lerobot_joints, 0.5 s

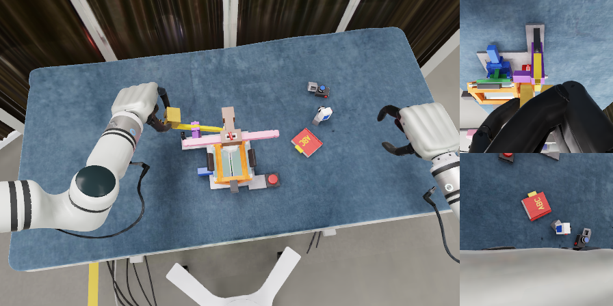R joints 7 -57 17 -110 -79 66 -23, 370 -361 177, 31 47 -83, 92 9 39, 46, tips -20 92 116, -35 129 136, -30 86 77, -42 86 60, -61 81 54. L joints -69 -72 -25 -106 -9 58 51, 477 105 167, -1 -58 -81, 100 -4 2, 35, tips 11 92 115, 33 121 142, 31 83 84, 45 84 67, 61 81 58. Camera 147 10 760, 35 -5 -93, -14 -99 0
{"right_j1.pos": 6.8, "right_j2.pos": -56.5, "right_j3.pos": 17.4, "right_j4.pos": -110.1, "right_j5.pos": -79.2, "right_j6.pos": 65.9, "right_j7.pos": -23.4, "right_grip.pos": 44, "right_thumb_x.pos": -20.2, "right_thumb_y.pos": 92.0, "right_thumb_z.pos": 115.8, "right_index_x.pos": -35.5, "right_index_y.pos": 129.3, "right_index_z.pos": 136.2, "right_middle_x.pos": -30.1, "right_middle_y.pos": 86.3, "right_middle_z.pos": 77.4, "right_ring_x.pos": -42.1, "right_ring_y.pos": 85.6, "right_ring_z.pos": 60.0, "right_little_x.pos": -61.0, "right_little_y.pos": 80.6, "right_little_z.pos": 53.9, "left_j1.pos": -68.5, "left_j2.pos": -71.6, "left_j3.pos": -25.0, "left_j4.pos": -106.5, "left_j5.pos": -9.0, "left_j6.pos": 57.9, "left_j7.pos": 51.3, "left_grip.pos": 34, "left_thumb_x.pos": 10.8, "left_thumb_y.pos": 91.5, "left_thumb_z.pos": 114.9, "left_index_x.pos": 33.4, "left_index_y.pos": 121.4, "left_index_z.pos": 141.9, "left_middle_x.pos": 30.8, "left_middle_y.pos": 83.2, "left_middle_z.pos": 83.7, "left_ring_x.pos": 44.5, "left_ring_y.pos": 83.9, "left_ring_z.pos": 67.5, "left_little_x.pos": 60.9, "left_little_y.pos": 80.8, "left_little_z.pos": 57.7}

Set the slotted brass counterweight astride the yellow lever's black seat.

{"right_j1.pos": 6.8, "right_j2.pos": -56.5, "right_j3.pos": 17.4, "right_j4.pos": -110.1, "right_j5.pos": -79.2, "right_j6.pos": 65.9, "right_j7.pos": -23.4, "right_grip.pos": 51, "right_thumb_x.pos": -20.2, "right_thumb_y.pos": 92.0, "right_thumb_z.pos": 115.8, "right_index_x.pos": -35.5, "right_index_y.pos": 129.1, "right_index_z.pos": 136.2, "right_middle_x.pos": -30.1, "right_middle_y.pos": 86.3, "right_middle_z.pos": 77.4, "right_ring_x.pos": -42.1, "right_ring_y.pos": 85.6, "right_ring_z.pos": 59.9, "right_little_x.pos": -61.0, "right_little_y.pos": 80.6, "right_little_z.pos": 53.9, "left_j1.pos": -67.1, "left_j2.pos": -73.0, "left_j3.pos": -24.4, "left_j4.pos": -105.8, "left_j5.pos": -6.6, "left_j6.pos": 58.5, "left_j7.pos": 50.4, "left_grip.pos": 0, "left_thumb_x.pos": 10.8, "left_thumb_y.pos": 91.5, "left_thumb_z.pos": 114.9, "left_index_x.pos": 33.4, "left_index_y.pos": 120.9, "left_index_z.pos": 141.7, "left_middle_x.pos": 30.8, "left_middle_y.pos": 83.2, "left_middle_z.pos": 83.7, "left_ring_x.pos": 44.5, "left_ring_y.pos": 83.9, "left_ring_z.pos": 67.5, "left_little_x.pos": 60.9, "left_little_y.pos": 80.8, "left_little_z.pos": 57.7}
